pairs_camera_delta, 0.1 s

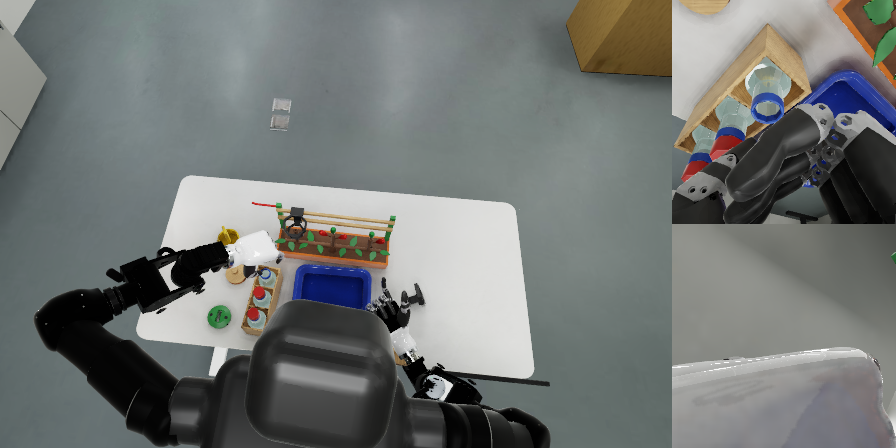R 142 157 1008, 16 -91 -39, -56 -41 72, 66, tips -37 117 193, -32 202 194, -41 131 146, -61 134 136, -82 139 129. L -179 116 1088, 24 66 71, 81 -54 22, 45, tips 52 106 186, 55 185 196, 56 125 144, 76 130 135, 97 134 126. Camera 1180, 2 -44 -90

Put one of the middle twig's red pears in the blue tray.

R: position x=+0 y=+0 z=+0 rotation rx=+0.0 ry=+0.0 rz=+0.1 grip=+5 index index_x=+0 index_y=+0 index_z=+0 | L: position x=+46 y=-26 z=-14 rotation rx=+8.1 ry=+1.9 rz=-2.7 grip=+6 thumb thumb_x=+0 thumb_y=+1 thumb_z=+0 index index_x=+0 index_y=+0 index_z=+0
